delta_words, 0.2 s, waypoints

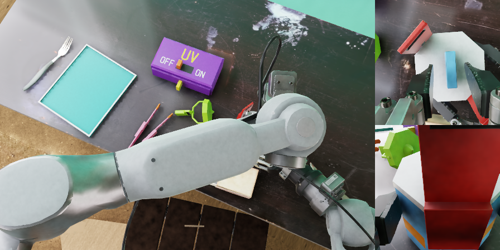R 160 824 240, -58 30 76, 79 -1 61, 78. L 159 767 234, 3 96 27, 99 0 -13, 30. Camera 863, 0 96 29, 100 0 0

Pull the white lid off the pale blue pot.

R left 2 tipaway 0 close 18 L down 6 away 1 tipaway 0 open 1
